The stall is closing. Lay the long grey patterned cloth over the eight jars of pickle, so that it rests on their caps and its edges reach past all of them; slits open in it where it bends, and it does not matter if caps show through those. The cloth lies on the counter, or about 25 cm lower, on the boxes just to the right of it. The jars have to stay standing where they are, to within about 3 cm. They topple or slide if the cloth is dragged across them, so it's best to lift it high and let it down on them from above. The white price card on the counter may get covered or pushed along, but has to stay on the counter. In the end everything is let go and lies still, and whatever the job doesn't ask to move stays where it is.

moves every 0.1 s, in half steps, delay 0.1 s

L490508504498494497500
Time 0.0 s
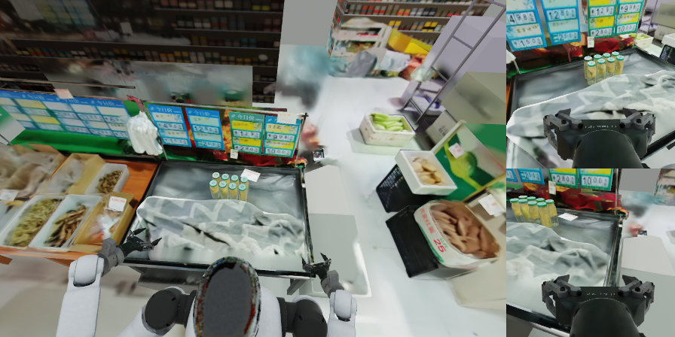C551 R582784337485557581598498519103e565745191 L384747352536559573589502455102e376716210

L483516506495486492500
L479520508494482490500e495470496
L479518508494484490500e492456495
L477524505490486492495
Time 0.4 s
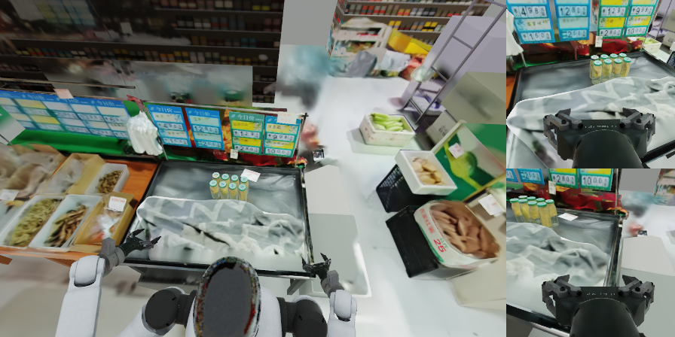C551 R582784337485557581598498519103e565745191 L381750353532559574593496463102e375714210

L475522506492484491495
L476520508495484492500e493470500
L479518508495484492500e491458501
L477524505490484492500
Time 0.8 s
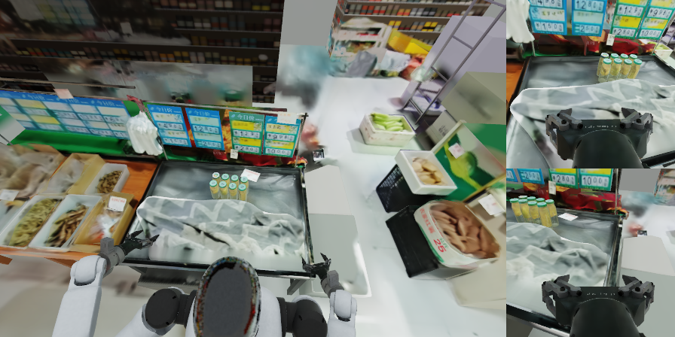C551 R582784337485557581598498519103e565745191 L377754355528561574596488474097e374709210

L478522507492484491500
L476520508495484492500e490470506
L479520508495484492500e488456507
L477524505492484491495
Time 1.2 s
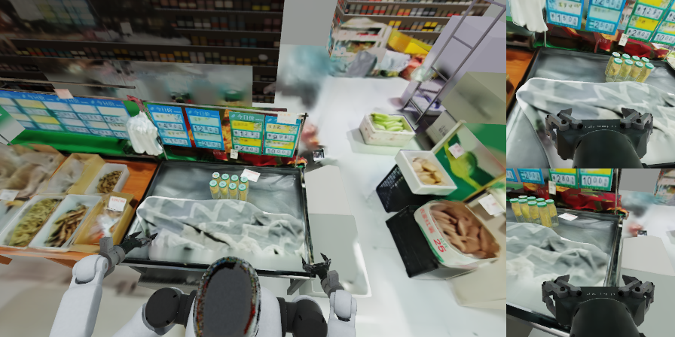C551 R582784337485557581598498519103e565745191 L372758356523563574597480486097e372705211

L478522507492484491495
L476520508492484491500e487466513
L479518508495484492500e485456514
L474524504493484493500
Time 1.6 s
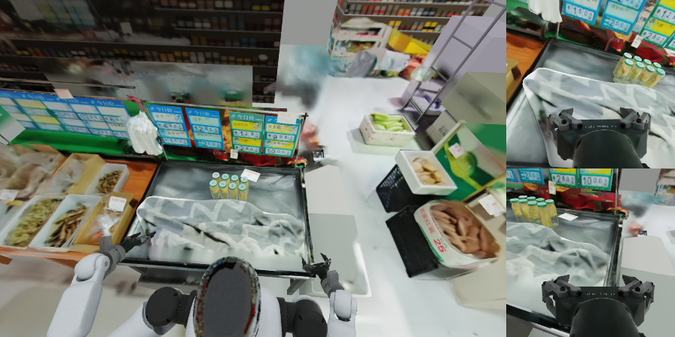C551 R582784337485557581598498519103e565745191 L368763358518565574596473500093e369700214

L477522505492484491500
L476520508492484491500
L478518509495484492500e487484517
L479520508495484492495e487480517
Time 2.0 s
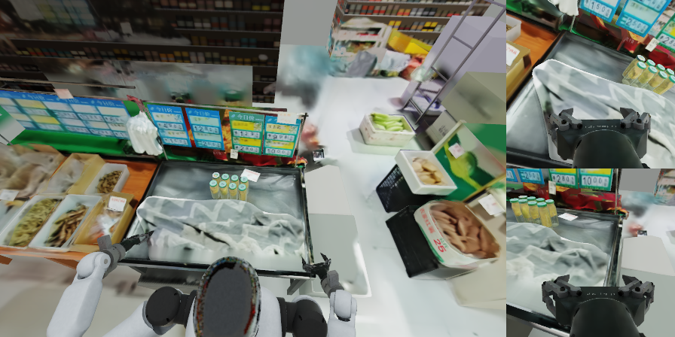C551 R582784337485557581598498519103e565745191 L363766359515567573593466512093e367698217

L477524505492484491495
L475522506492484491500
L475522506492484491500
L479518508495484492500
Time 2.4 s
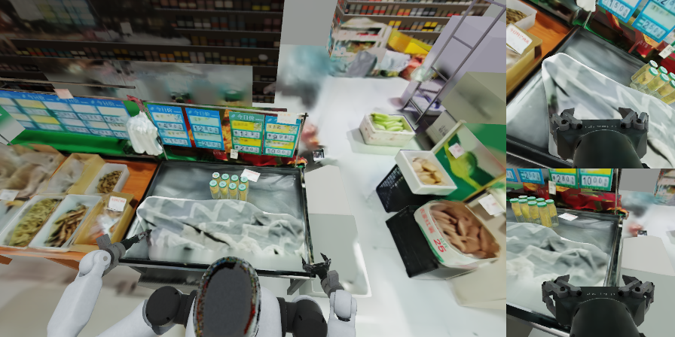C551 R582784337485557581598498519103e565745191 L359771360511570570589462524088e365696220

L479518508495484492500
L478520509495484492500
L476518510493484493500
L476518508492482491495
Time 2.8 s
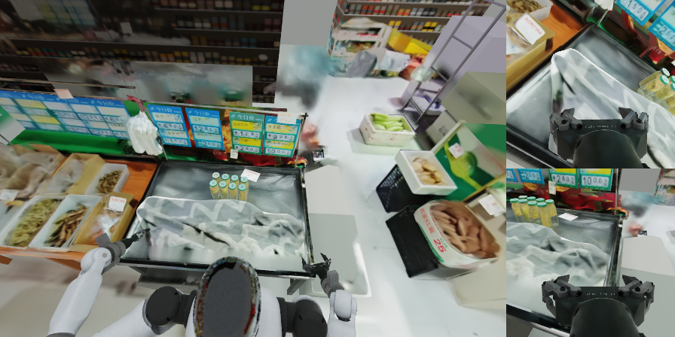C551 R582784337485557581598498519103e565745191 L355775362508573568584458535088e363697223

L478518509494484490495
L475520509495484492500
L475520509495484492500
L476518508495484492500
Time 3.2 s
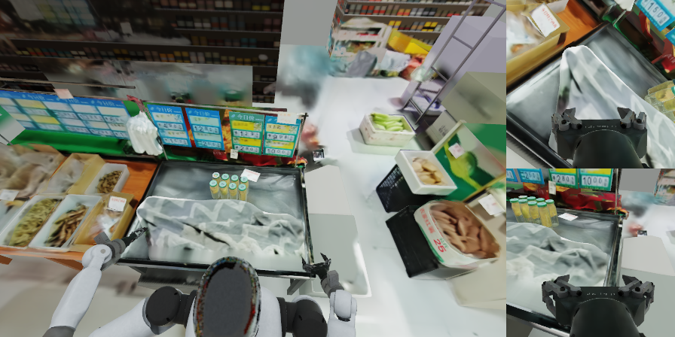C551 R582784337485557581598498519103e565745191 L351779363505576565576454547084e360697227

L476518508493482493500
L476518508492482491500
L478518509494484490500
L473520510495484492495e492518517
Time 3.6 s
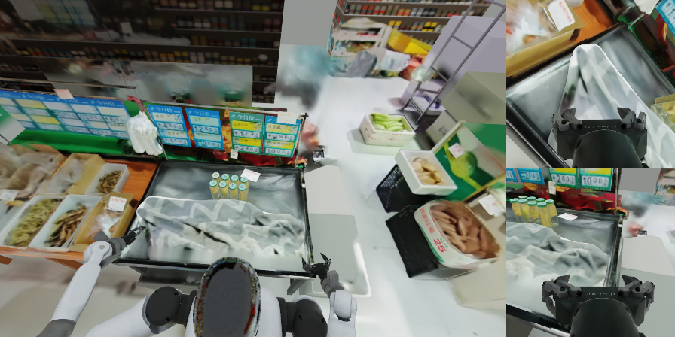C551 R582784337485557581598498519103e565745191 L347783364503579562566452558084e358697231

L475520509495484492495e492522517
L478518509495484492500
L476518508493484493500
L476520508492484491500
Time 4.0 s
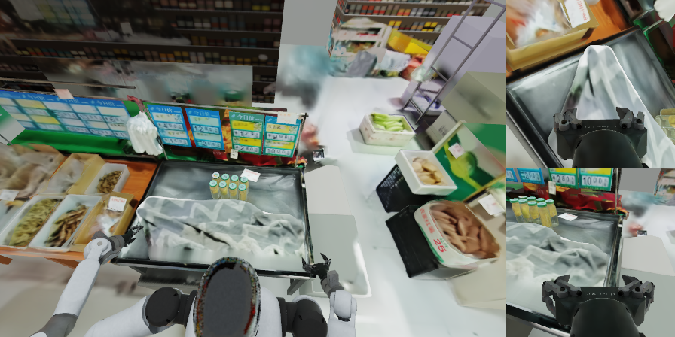C551 R582784337485557581598498519103e565745191 L342787366501582558555451568079e356700236

L475518509494484490500
L472520508495482492500
L474520507495482492500e494518520
L478520507493484493495e494520520
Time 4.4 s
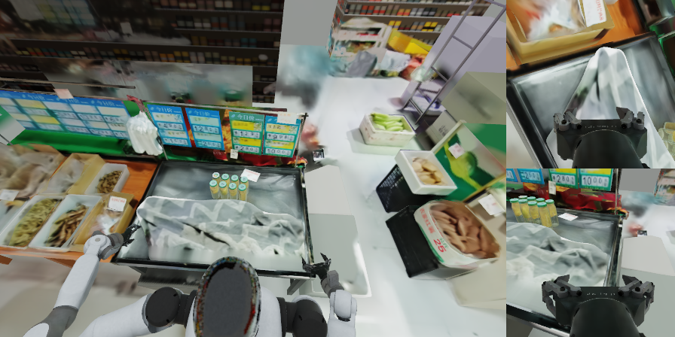C551 R582784337485557581598498519103e565745191 L339791367500584555544451575079e355700240

L476518510495484492495
L476518510494484490500
L475518506493484493500
L482510505495490496500
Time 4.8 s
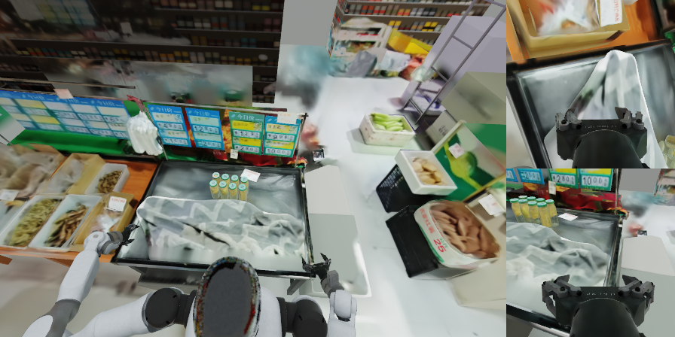C551 R582784337485557581598498519103e565745191 L335795369500586551532452582075e353702245

L486510504497490495500
L484512505496488493500e499520513
L484514505496488493500e499526513
L486510509497490495500
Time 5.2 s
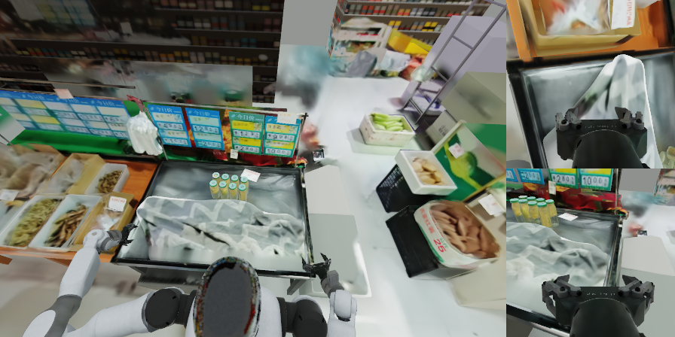C551 R582784337485557581598498519103e565745191 L332797369500588548524454585075e352703248

L485510507497490495500
L487508506497492495500
L487508501498494497500e502522506
L489506502498494497495e502530503
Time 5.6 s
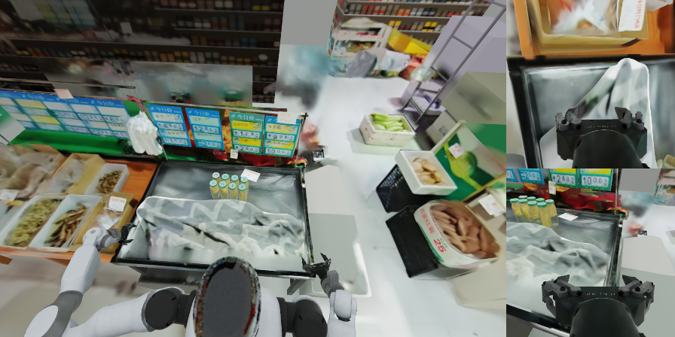C551 R582784337485557581598498519103e565745191 L330799370500589546517455588075e352705251

L490506504498492497495
L492506505498492497500
L493506504498494497500
L492506503e505530504
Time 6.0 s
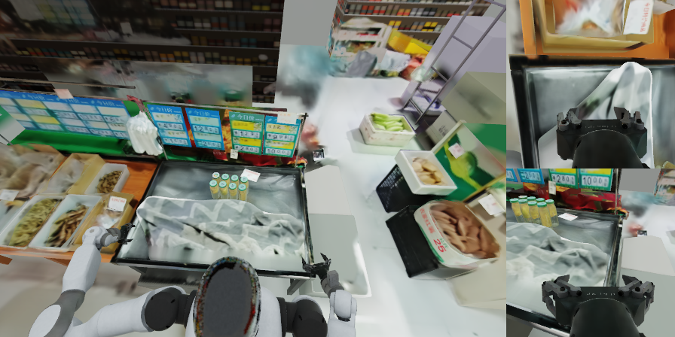C551 R582784337485557581598498519103e565745191 L328801371500590544512456589070e352708252

L490506504499494498500e507540503
L492506505498492497500
L492504505498494497500
L490504504498494497500e504526507
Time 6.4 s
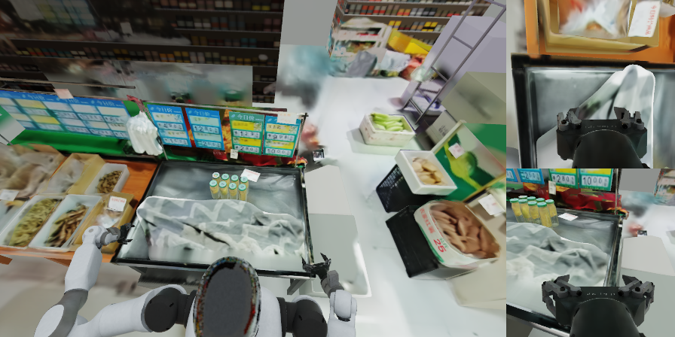C551 R582784337485557581598498519103e565745191 L327802371500591543507458590070e353713254

L491506501498494497500e508536505
L493506504500494496500
L493506504
L494504502e505520504
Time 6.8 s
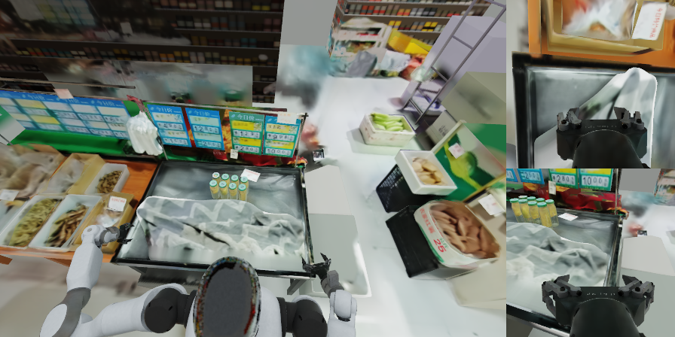C551 R582784337485557581598498519103e565745191 L325804372501591541503459591070e353717255

Le506520501
hold
hold
hold
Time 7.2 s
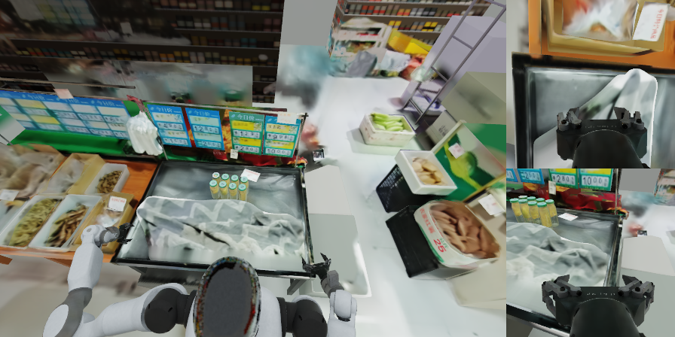C551 R582784337485557581598498519103e565745191 L325804372501591542503458591070e354719255

L502510506
L502520511
L502524515
L502524518e507536519
L500520514e514550515
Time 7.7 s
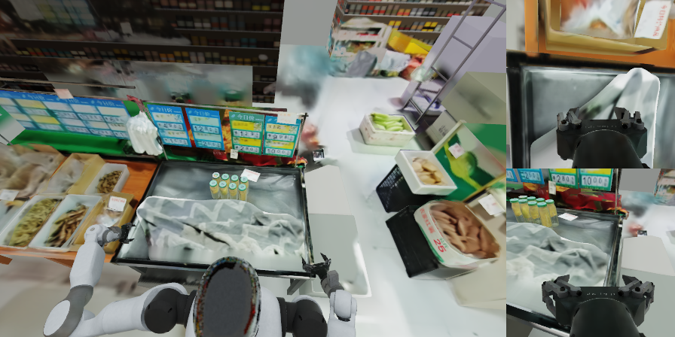C551 R582784337485557581598498519103e565745191 L325807374500591541503459591070e353719258

L504522514499498498493
L501522516500498500493
L502522518500500500495e511536517
L501524516e518550517
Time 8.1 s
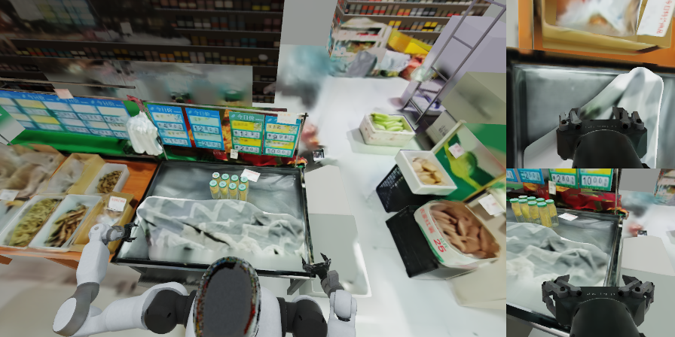C551 R582784337485557581598498519103e565745191 L326812377500591541503459591064e355725261

L505520516
L501520513
L500524514e515534516
L500526514e519542519
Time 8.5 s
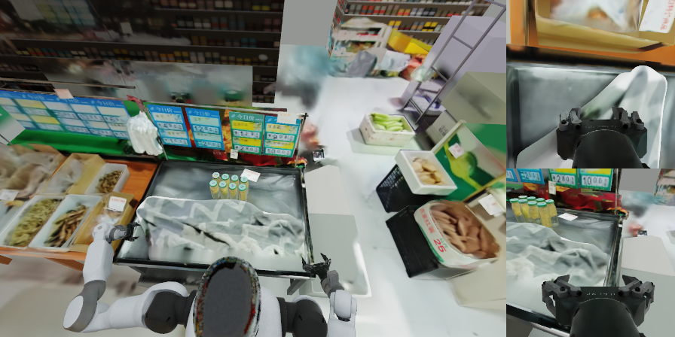C551 R582784337485557581598498519103e565745191 L326817380500591541503459591064e357732265

L505526516
L501520513
L501518513
L501520513e512522516
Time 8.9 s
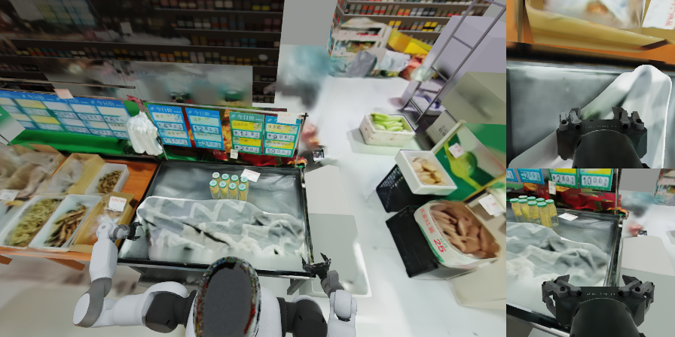C551 R582784337485557581598498519103e565745191 L327821382501591541503459591064e360737268

L500520512e512524516
L501518509
L499514510
L501512513
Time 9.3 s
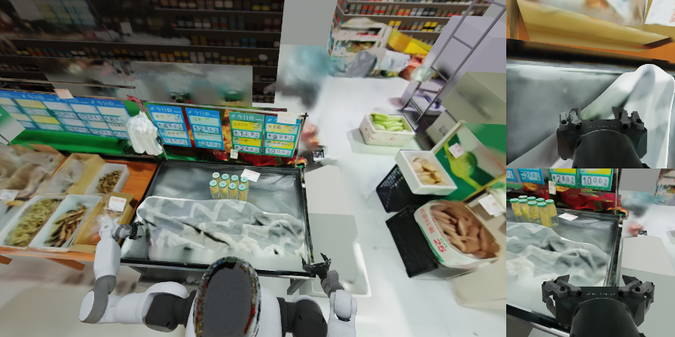C551 R582784337485557581598498519103e565745191 L327825384501591541503459591064e361740271

L500512512
L499510510
L501506509
L502502511
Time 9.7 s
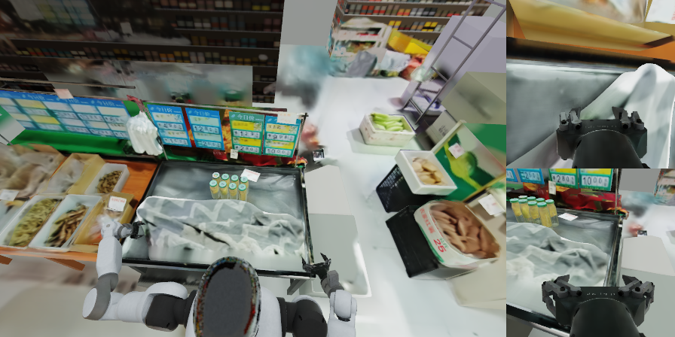C551 R582784337485557581598498519103e565745191 L327827386501591541503459591064e362741273

L501500513
L500502512
L502502511
L503502508
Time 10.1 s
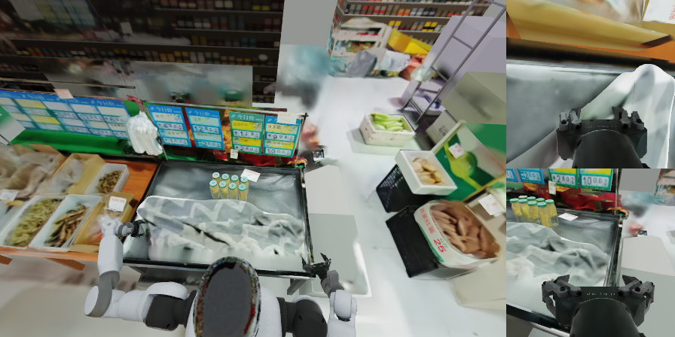C551 R582784337485557581598498519103e565745191 L327827389500591541503459591064e362741275

L504502510
L502502511
L502500511
L502500511
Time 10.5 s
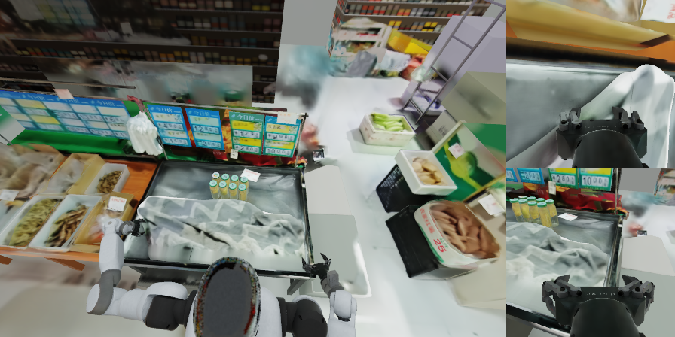C551 R582784337485557581598498519103e565745191 L327827391500591541503459591064e363742277

L502502511
L504502510
L503502505e495492503
Le494490499
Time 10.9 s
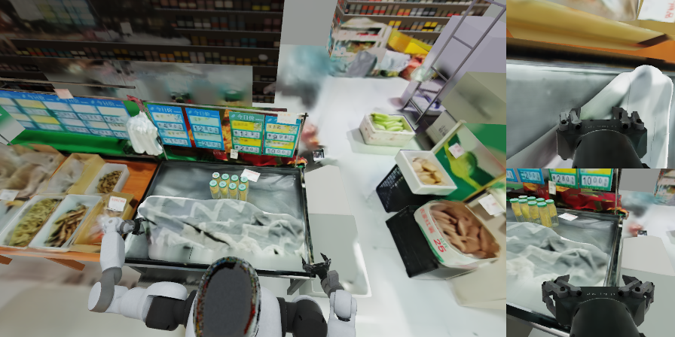C551 R582784337485557581598498519103e565745191 L327827392500591541503459591064e363742279

hold
hold
hold
L501502497502500499482
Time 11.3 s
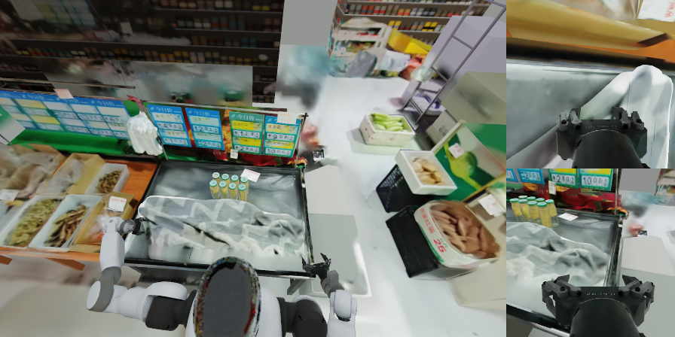C551 R582784337485557581598498519103e565745191 L327827392500591541503459591064e362741279

L500504493500500500482
L500504488500500500486
L502502492
L501504490500500500485
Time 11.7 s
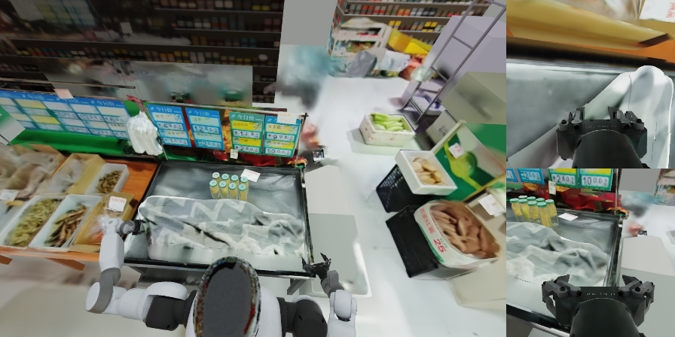C551 R582784337485557581598498519103e565745191 L327828391501591541503459591046e362741278

L500504493500500500486
L501504490500500500490
L500504488
L500506488498500501486
